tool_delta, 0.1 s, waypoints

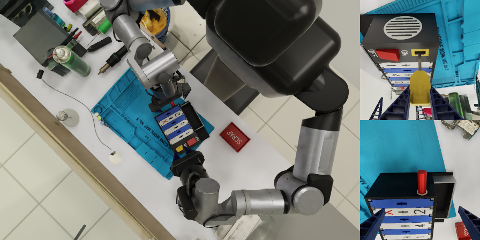R -28 925 136, 9 98 -15, 86 0 50, 103. L 3 895 -47, -24 86 44, -88 1 -48, 28. Camera 1051, 0 100 8, 100 0 0

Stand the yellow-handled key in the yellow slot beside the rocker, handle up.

R499500499500500500500 L504500504500500500488
